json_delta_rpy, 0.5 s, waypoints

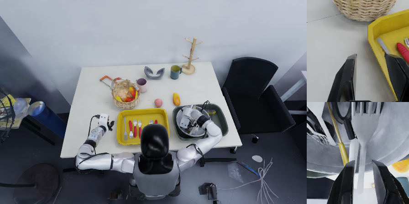R 336 -233 108, 39 -22 -89, 47 88 -1, 18. L 306 272 121, 78 -25 -57, -29 -96 1, 32. Camera -191 19 1071, 55 -2 -83, -4 -100 0

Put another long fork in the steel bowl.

{"right": {"position": {"x": 2.0, "y": -6.0, "z": -33.2}, "rotation": {"roll": -0.6, "pitch": -0.6, "yaw": 0.1}, "grip": 0.00}, "left": {"position": {"x": -0.1, "y": -0.2, "z": -0.2}, "rotation": {"roll": -0.1, "pitch": 0.1, "yaw": 0.0}, "grip": 0.39}}
